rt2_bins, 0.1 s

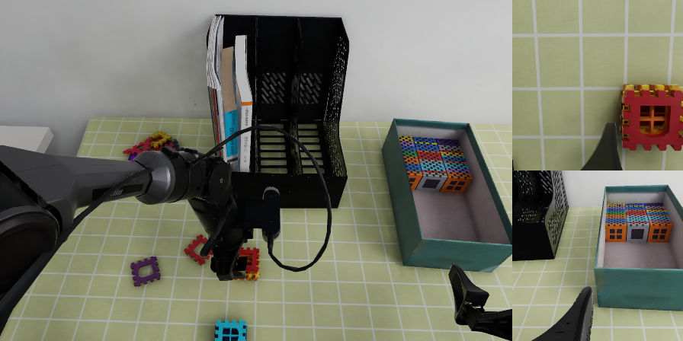R 169 -293 151, 93 3 -36, 1 -100 -5, 100. L 251 56 44, -1 -21 -98, -100 2 0, 59. Camera -55 34 629, 65 -1 -76, 1 -100 1

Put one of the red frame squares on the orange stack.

0 128 128 128 128 128 128 0 128 128 128 128 128 128 98
